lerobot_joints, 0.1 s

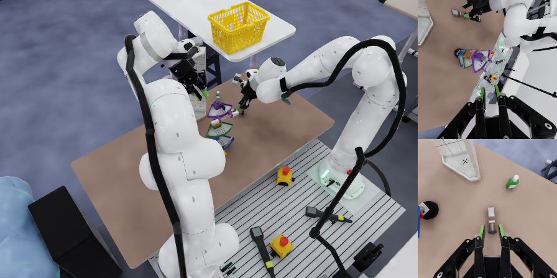R joints 20 -1 1 -145 23 165 -35, 519 -221 64, 35 25 -90, 60 -80 2, 40. L joints -15 9 -7 -76 -30 66 21, 411 96 395, -49 -32 -81, -59 -57 58, 30. Camera -274 578 1171, 50 -38 -78, -60 -80 0
{"right_j1.pos": 19.9, "right_j2.pos": -1.5, "right_j3.pos": 1.1, "right_j4.pos": -144.9, "right_j5.pos": 22.8, "right_j6.pos": 165.2, "right_j7.pos": -34.9, "right_grip.pos": 45, "left_j1.pos": -15.3, "left_j2.pos": 8.9, "left_j3.pos": -6.7, "left_j4.pos": -76.3, "left_j5.pos": -30.3, "left_j6.pos": 66.4, "left_j7.pos": 21.0, "left_grip.pos": 34}

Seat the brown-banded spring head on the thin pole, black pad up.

{"right_j1.pos": 20.1, "right_j2.pos": -0.1, "right_j3.pos": 1.1, "right_j4.pos": -144.6, "right_j5.pos": 25.7, "right_j6.pos": 166.2, "right_j7.pos": -36.9, "right_grip.pos": 46, "left_j1.pos": -15.3, "left_j2.pos": 8.9, "left_j3.pos": -6.7, "left_j4.pos": -76.3, "left_j5.pos": -30.3, "left_j6.pos": 66.4, "left_j7.pos": 21.0, "left_grip.pos": 35}
